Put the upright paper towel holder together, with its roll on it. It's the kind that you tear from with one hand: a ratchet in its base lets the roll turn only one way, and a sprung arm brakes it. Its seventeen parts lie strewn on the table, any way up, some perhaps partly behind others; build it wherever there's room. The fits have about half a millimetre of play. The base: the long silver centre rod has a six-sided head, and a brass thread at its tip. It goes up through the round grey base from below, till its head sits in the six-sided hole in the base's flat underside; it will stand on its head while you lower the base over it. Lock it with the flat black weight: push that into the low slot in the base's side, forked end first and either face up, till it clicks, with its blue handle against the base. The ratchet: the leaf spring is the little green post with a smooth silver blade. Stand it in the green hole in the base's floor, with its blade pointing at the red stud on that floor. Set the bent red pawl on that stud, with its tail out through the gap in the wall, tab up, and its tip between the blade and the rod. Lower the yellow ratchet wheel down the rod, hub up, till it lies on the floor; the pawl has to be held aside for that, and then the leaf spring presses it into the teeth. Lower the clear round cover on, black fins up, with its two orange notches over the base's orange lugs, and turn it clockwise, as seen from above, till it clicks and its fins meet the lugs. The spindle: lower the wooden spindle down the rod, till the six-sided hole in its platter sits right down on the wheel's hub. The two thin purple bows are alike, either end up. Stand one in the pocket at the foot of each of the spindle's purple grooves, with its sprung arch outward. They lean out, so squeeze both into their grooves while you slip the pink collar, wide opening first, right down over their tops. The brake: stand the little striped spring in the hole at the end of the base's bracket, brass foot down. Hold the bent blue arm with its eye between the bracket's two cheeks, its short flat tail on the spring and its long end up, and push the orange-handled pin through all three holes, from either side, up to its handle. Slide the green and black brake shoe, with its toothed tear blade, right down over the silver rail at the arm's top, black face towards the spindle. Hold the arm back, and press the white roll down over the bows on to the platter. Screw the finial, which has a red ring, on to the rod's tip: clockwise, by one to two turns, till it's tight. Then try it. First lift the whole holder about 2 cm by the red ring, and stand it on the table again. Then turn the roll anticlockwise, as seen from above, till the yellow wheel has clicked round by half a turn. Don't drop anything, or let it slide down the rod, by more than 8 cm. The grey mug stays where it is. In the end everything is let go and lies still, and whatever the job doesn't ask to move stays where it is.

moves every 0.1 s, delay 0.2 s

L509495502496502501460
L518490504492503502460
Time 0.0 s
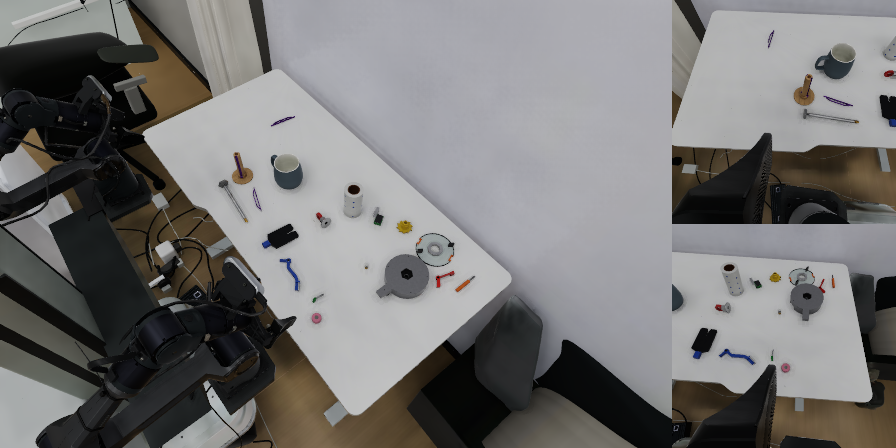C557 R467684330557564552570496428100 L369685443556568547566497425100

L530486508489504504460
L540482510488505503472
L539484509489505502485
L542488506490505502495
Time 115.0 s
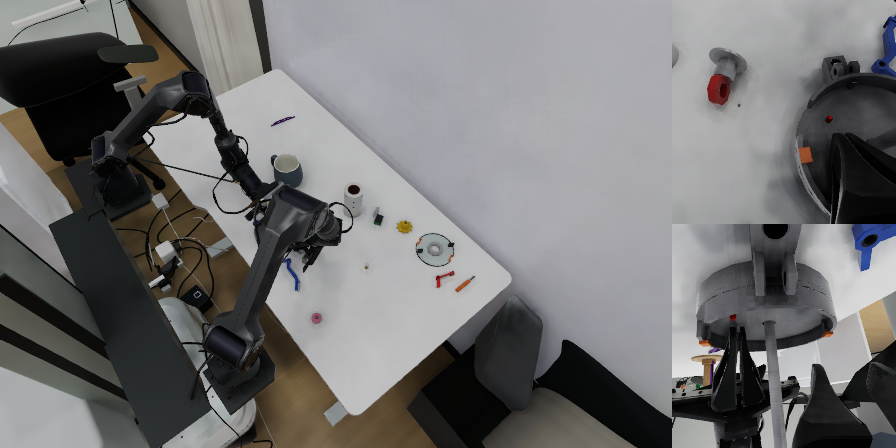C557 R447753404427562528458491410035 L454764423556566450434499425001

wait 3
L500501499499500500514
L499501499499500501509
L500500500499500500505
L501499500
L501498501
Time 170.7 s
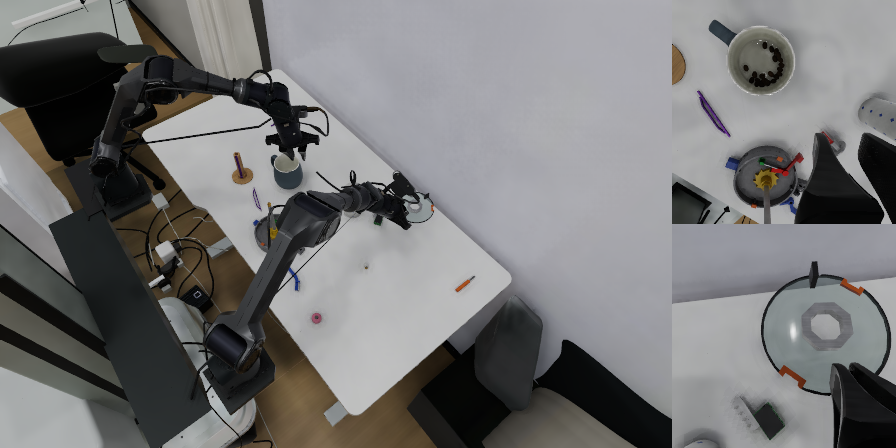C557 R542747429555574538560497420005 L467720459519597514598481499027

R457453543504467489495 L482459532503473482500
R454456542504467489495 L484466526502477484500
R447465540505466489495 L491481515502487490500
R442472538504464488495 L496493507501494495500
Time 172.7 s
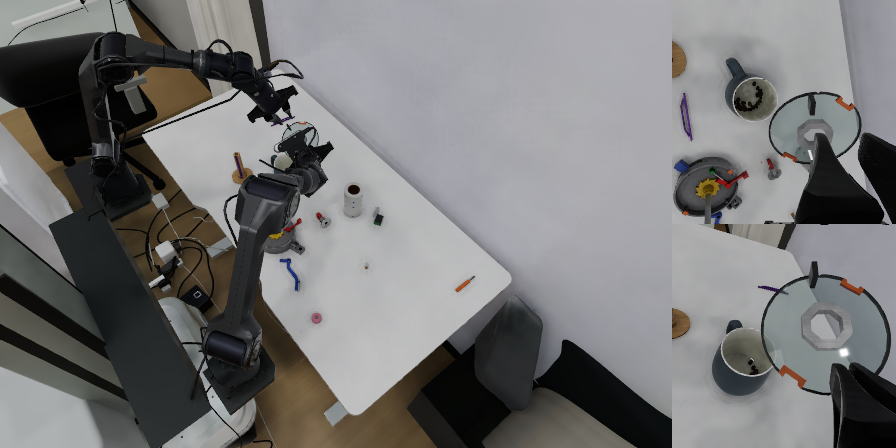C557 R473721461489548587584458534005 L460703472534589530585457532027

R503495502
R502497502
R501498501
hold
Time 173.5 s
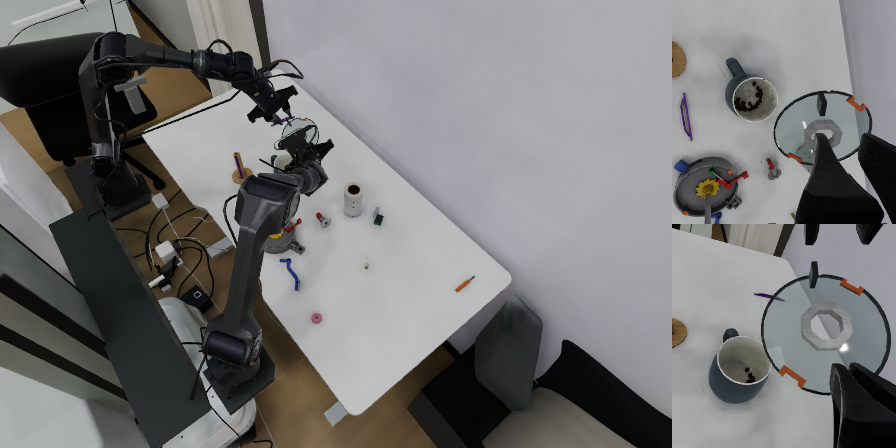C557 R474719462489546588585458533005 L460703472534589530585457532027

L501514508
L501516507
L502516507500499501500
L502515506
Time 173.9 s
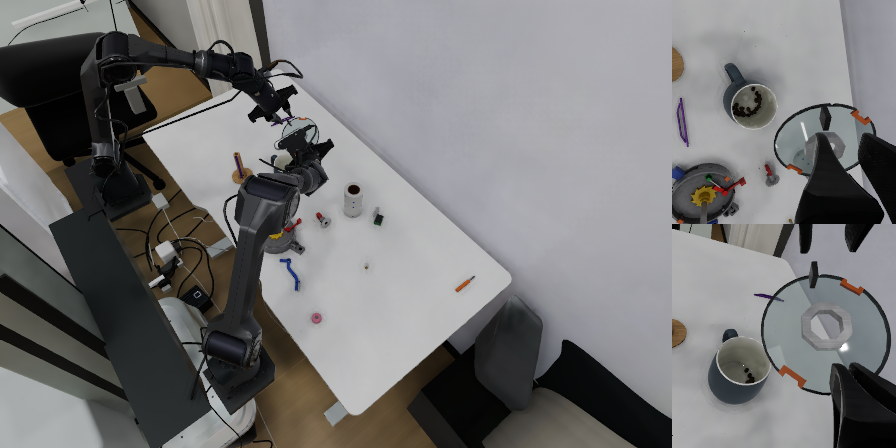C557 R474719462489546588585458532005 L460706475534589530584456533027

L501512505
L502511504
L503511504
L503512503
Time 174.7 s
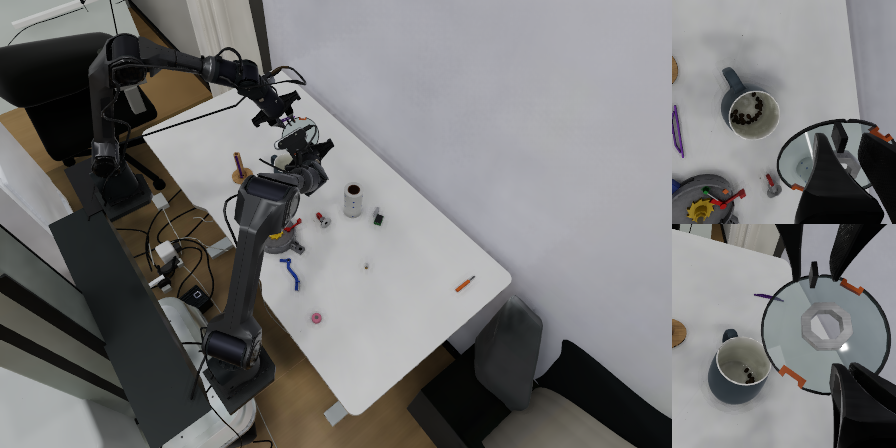C557 R474719462489546588585458532005 L461712477533589531584457533027

L501503501
L501503501
L501502500
hold
hold
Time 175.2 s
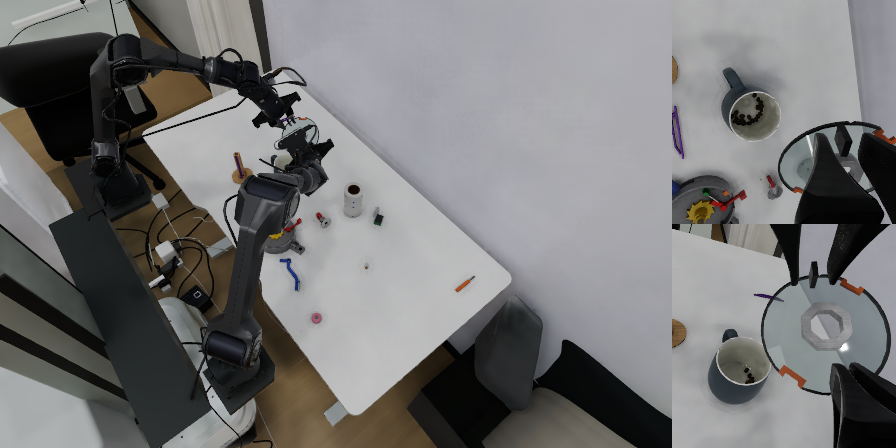C557 R474719462489546588585458532005 L461713477533589530584458533027

hold
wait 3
L501499501500500500473
L501499501500500500473
L501500500500500500486
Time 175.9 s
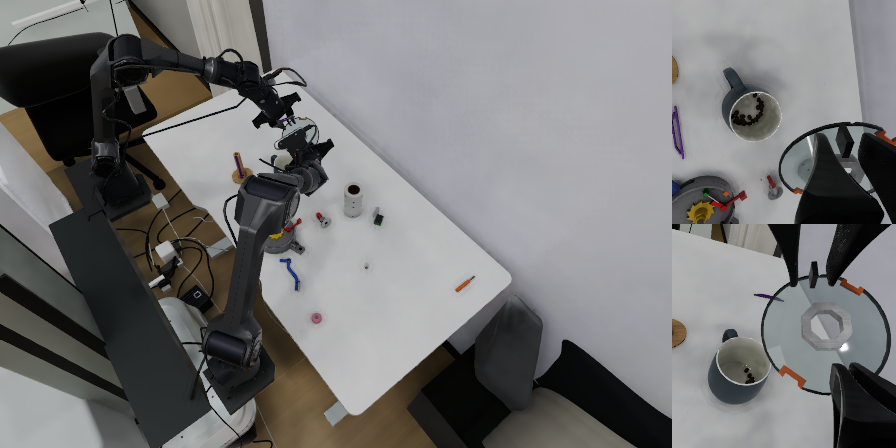C557 R474719462489546588585458532005 L461713478533589530584457534014

L500500500500500500495
L500500500500499500495
L499500500500499500495
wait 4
R500501500500500500514
R500501500500500500514
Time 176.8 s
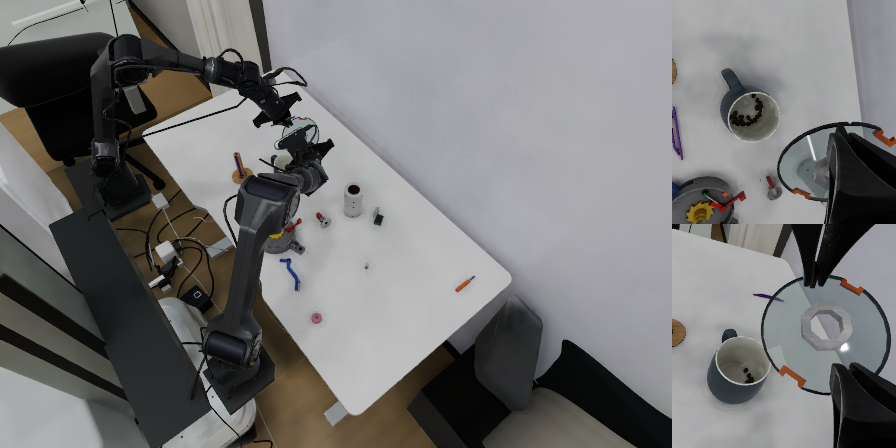C557 R474719462489546588585458532005 L462713478533589531584457533005

R500501500500500500511
R499502500
R499503499
R499503499
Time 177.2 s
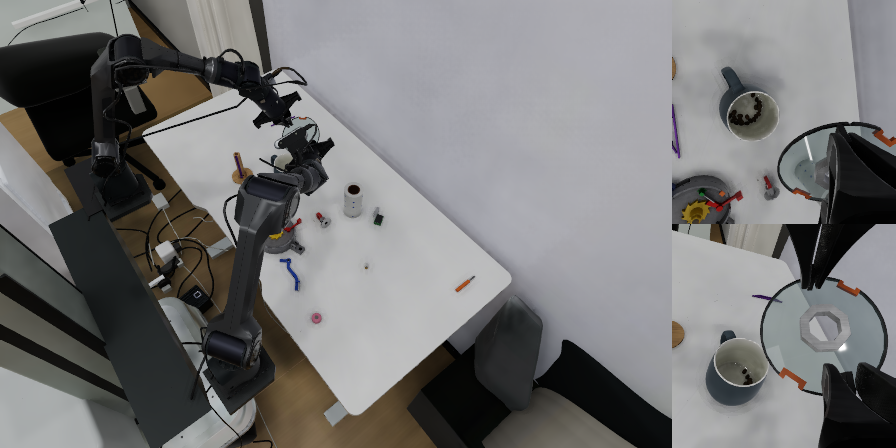C557 R474718462489545589585458532018 L462713478533589531583457535005

R500503499
R499503499
R499502499
R499502499
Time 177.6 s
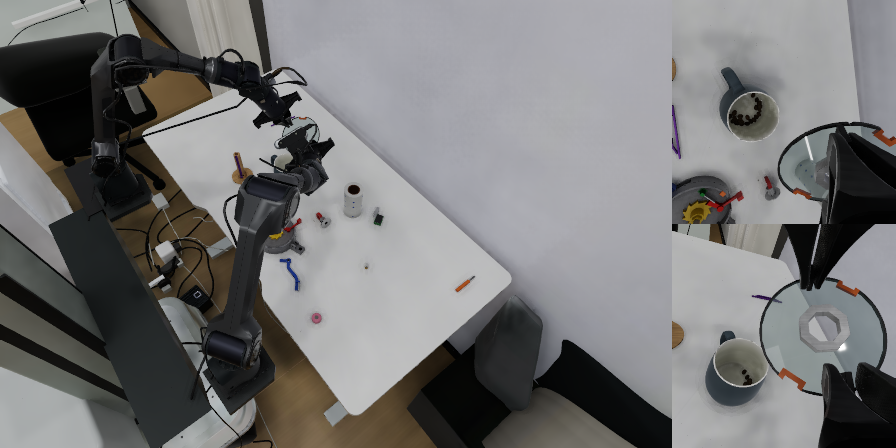C557 R474718462489545589585458532018 L462713478533589531584457534005

R500502499
R500502499
R500502499
R499502499
R499502500
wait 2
R502498494 L498502488497502503495
R503495488 L496504476495504506495
R506491480500502500500 L492506459490508509495
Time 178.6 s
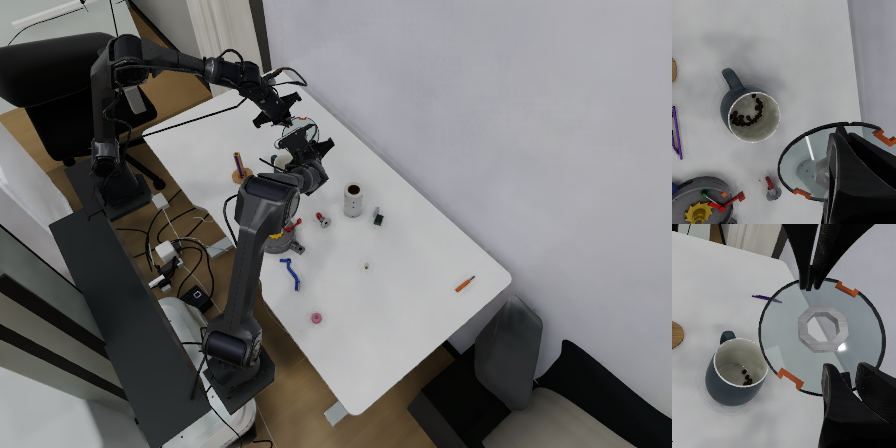C557 R474719462489545588585458532018 L461713478532589531584458534005

R512486475501504500500 L492506445487511511495
R527489475500512503518 L490504434485514513495
R543492477499520506518 L485503427484517515495
R560503479496530511509 L480505421483520516495
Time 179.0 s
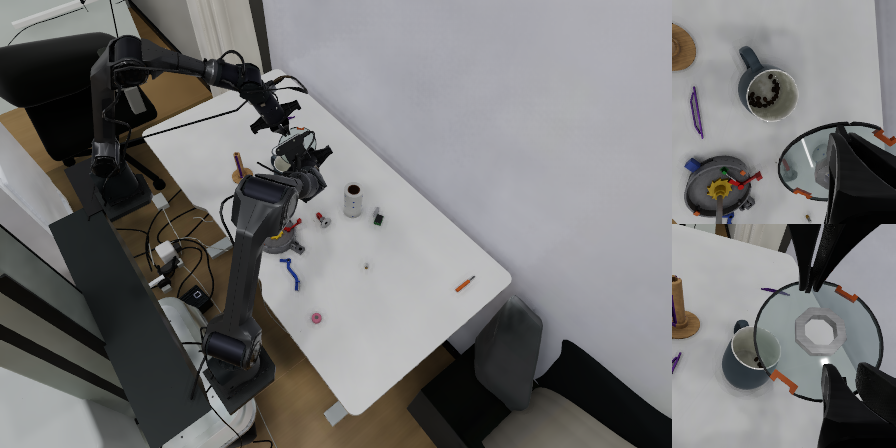C557 R473719453489548587586460533027 L460715467527594519589468533005

R575516478492538514500 L476507411481524518495
R581527471488543518500 L468515408481525520494
R580535463486545521500 L462521410481526522491
R573547452482546525500 L457526423483523522489
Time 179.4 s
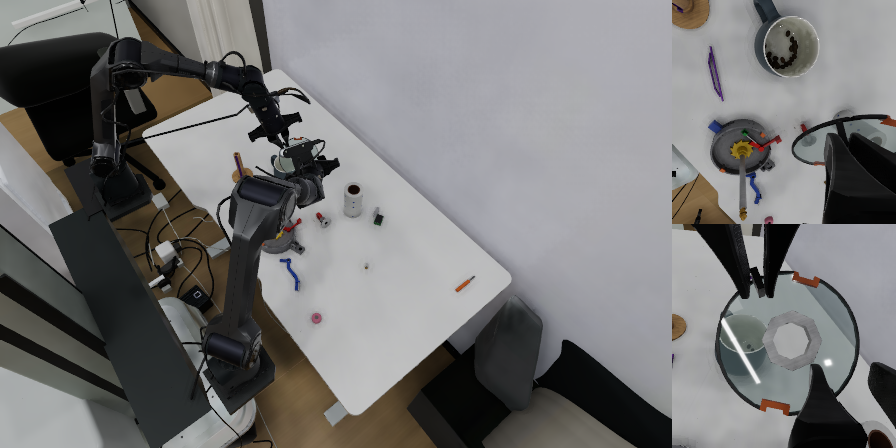C557 R482721449505552585596474510037 L460715451524597503593476527012

R500500500500500500500 L500500500500500500487
R500500500500500500500 L500500500500500500487
R486495506503492497500 L507495505501497497487
R486498504501496499500 L506496502500499497490
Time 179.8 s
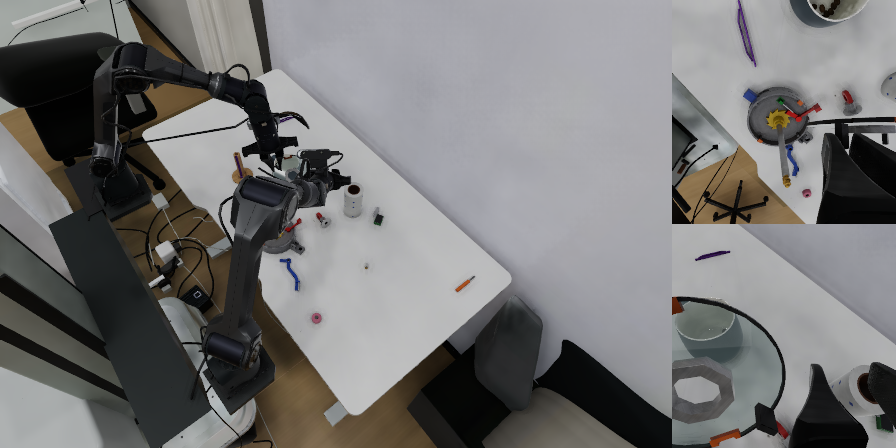C557 R488726444514559580598482497037 L455720442514599494597488520013

R495500501 L505496502
L506495501
L506495501
R500499498 L506496501
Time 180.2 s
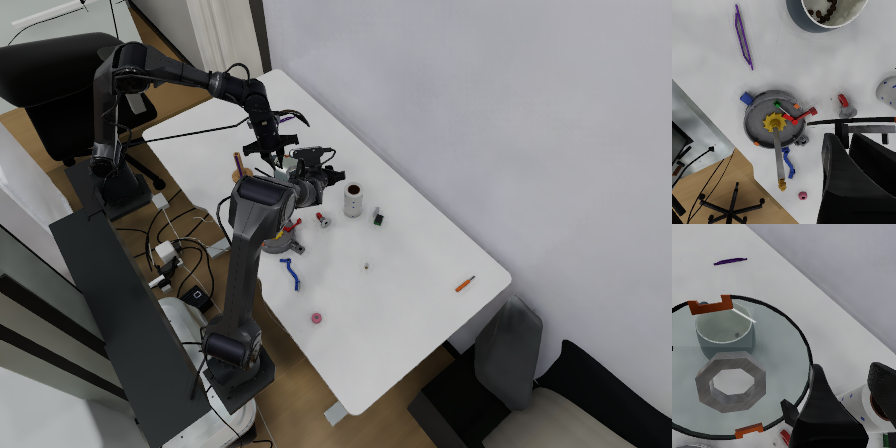C557 R484726446511558581598481501037 L455720443514599494597488521013

R501498496500499500500 L505496501
R503497492 L505496500
R505495490 L505496500
R506494489500498498491 L504497500
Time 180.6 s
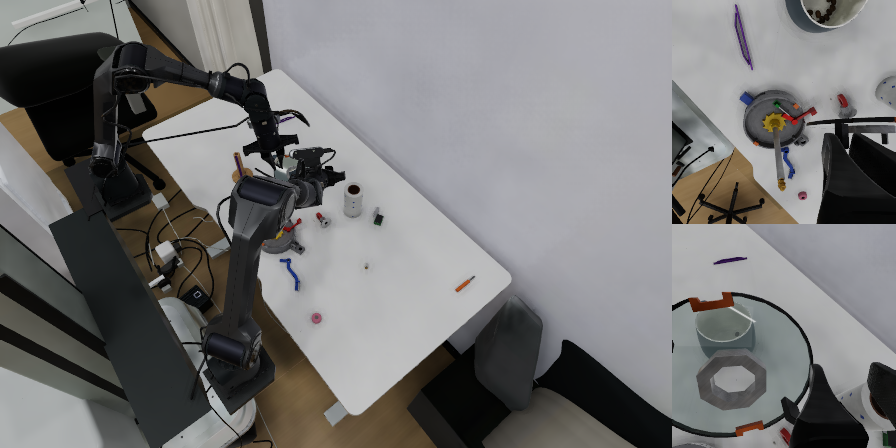C557 R484726444511558581598481501037 L456720443514599494597487521013

R506493489501496497491
R501495490502491494495
R497496490503487491500
R493498490504483488500
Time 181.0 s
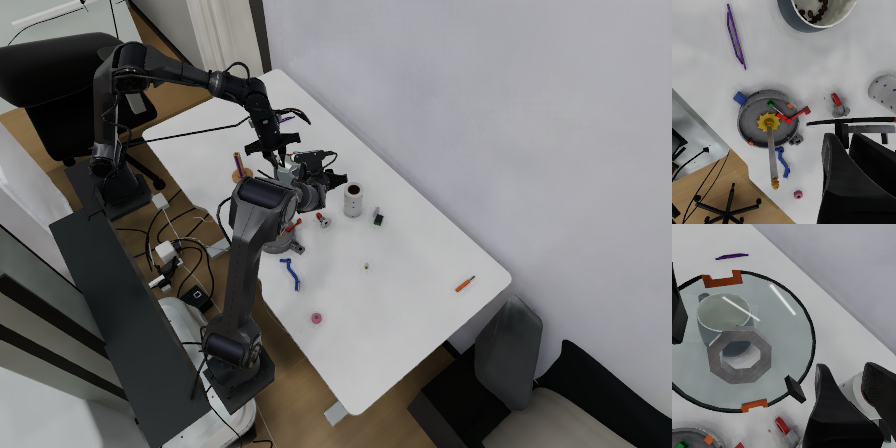C557 R486726441509558581598479505028 L457719443516598494597485521013

R490499489504481486500
R489499490504479485500
R489500491504479484500
R489501492505478484500
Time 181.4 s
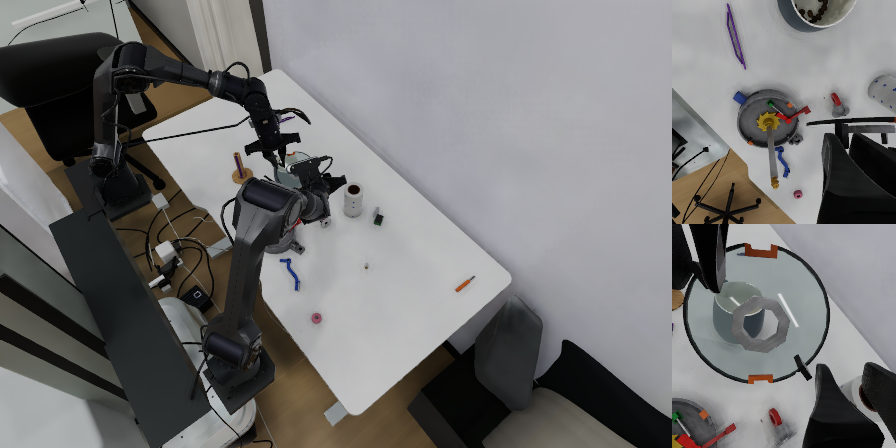C557 R483726437500554584592466522028 L457719443517598494597485521013

R489503493504480486500
R491505495503485490500
R492507495501487492500
R493508495501487492500
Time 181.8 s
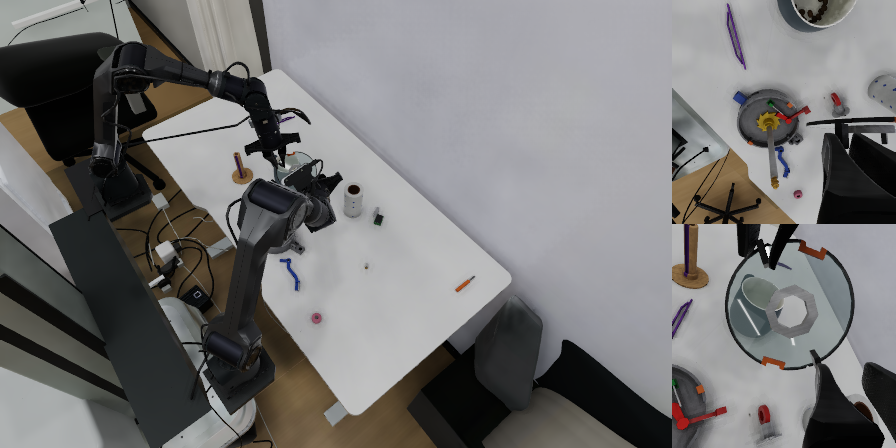C557 R479725436489550586578451539028 L457719443517598494597485521013

R493507495502487491500
R493507495502487491500
R493505496502487491500
R497504498501491494500
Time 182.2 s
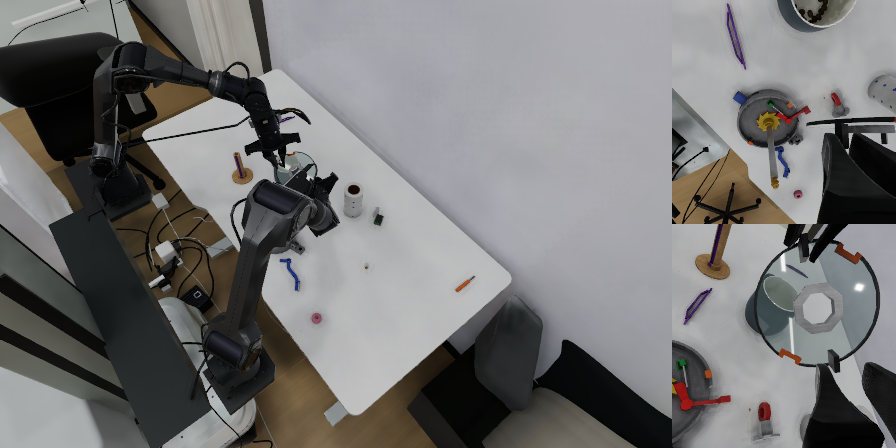C557 R476727434481550585568444548028 L457719443517598494597485521013

R499503499501495497500
hold
R502500501
R503500501
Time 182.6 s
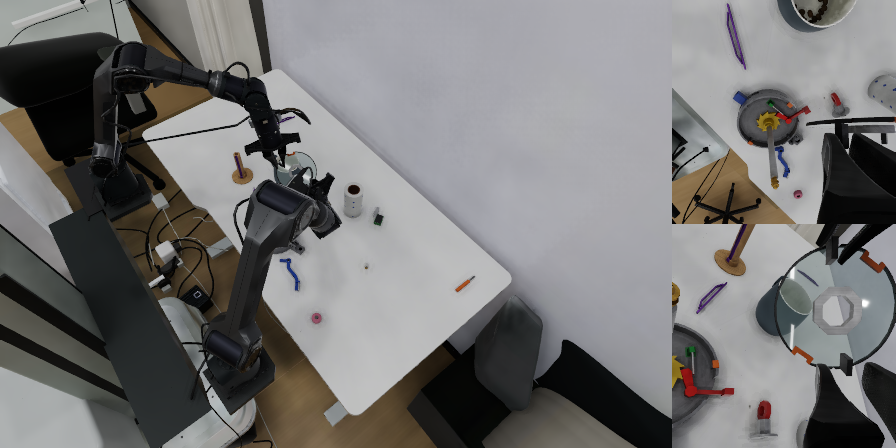C557 R475728433477550584561441552028 L457719443517598494597485521013

R503501501
R502501501
hold
hold
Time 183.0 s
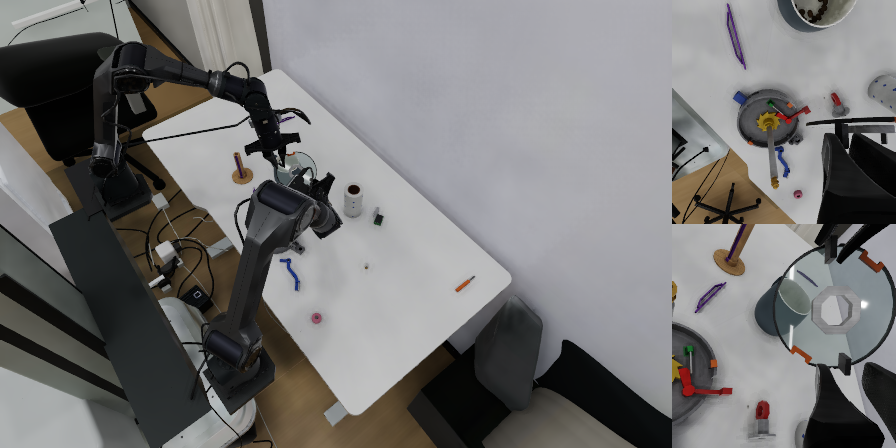C557 R476728433477550584561440552028 L457719443517598494597485521013

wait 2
R500500503
R500500506500500499500
R501501510
R501503511
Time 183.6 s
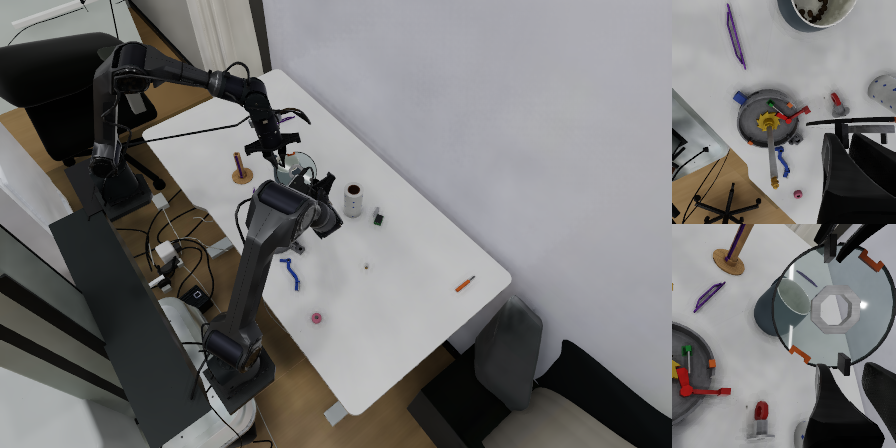C557 R476728434477549584561440552028 L457719443517598494597485521013

R501504509499501499500
R499505507
R498506507
R498506507
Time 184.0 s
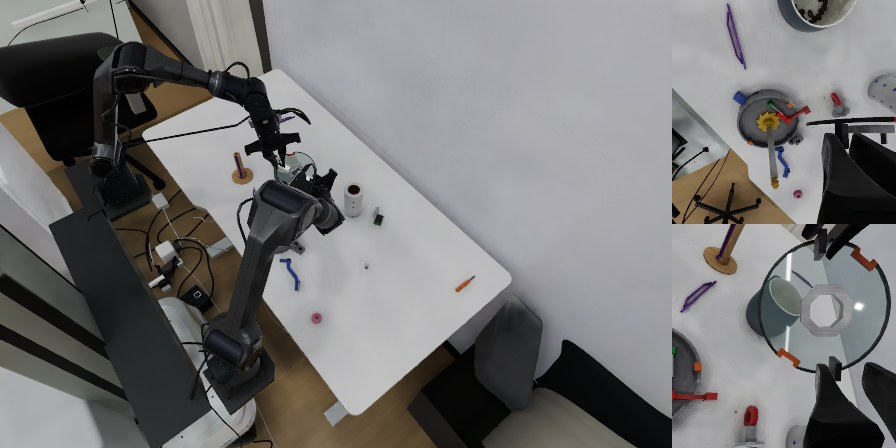C557 R477728437477548584560439551028 L457719443517598494597485521013

R499506507
R499506507
R499504505
R499503503
